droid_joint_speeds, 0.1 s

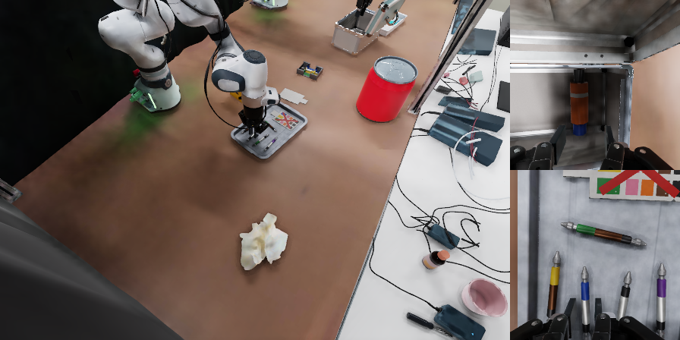R joints -27 19 27 -145 -27 160 -59, 444 -486 19, -1 0 -100, 99 -11 -1, 24. L joints -1 15 -14 -119 -13 133 7, 560 346 171, -5 -22 -97, -21 -95 23, 45. Camera 841 -1129 868, -29 48 -83, 86 52 0

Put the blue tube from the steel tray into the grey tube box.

[-0.01, -0.02, 0.02, 0.00, 0.02, -0.01, -0.02, 0.72, 0.00, 0.00, 0.00, 0.00, 0.00, 0.00, 0.00, 0.48]
